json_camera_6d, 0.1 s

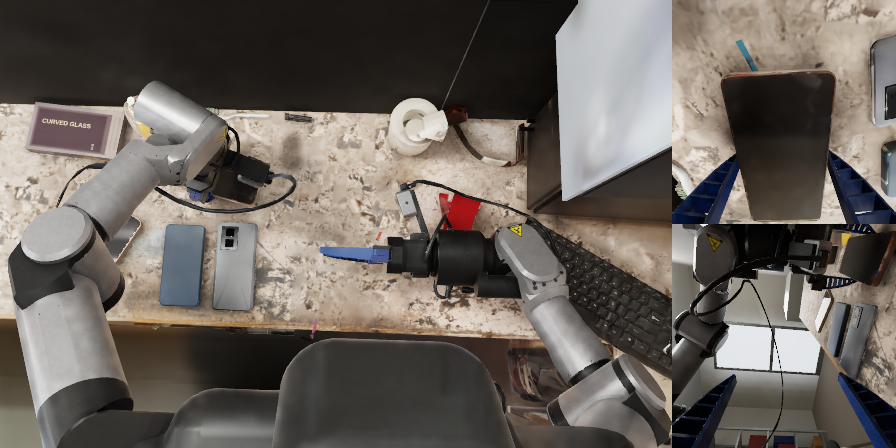R -9 47 1010, -100 -6 3, 2 8 100, 102. L -220 -92 1185, -1 20 98, -27 94 -19, 80. Camera 1164, 0 -19 -98
{"right": {"position": [-0.009, 0.047, 1.010], "rotation": [0.061, -0.995, 0.083, 0.022, 0.084, 0.996], "gripper": 0.102}, "left": {"position": [-0.220, -0.092, 1.185], "rotation": [0.962, 0.269, -0.047, -0.273, 0.942, -0.193], "gripper": 0.080}}

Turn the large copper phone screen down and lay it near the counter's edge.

{"right": {"position": [-0.009, 0.047, 1.010], "rotation": [0.059, -0.995, 0.083, 0.024, 0.085, 0.996], "gripper": 0.102}, "left": {"position": [-0.220, -0.097, 1.173], "rotation": [0.962, 0.268, -0.047, -0.272, 0.944, -0.189], "gripper": 0.059}}
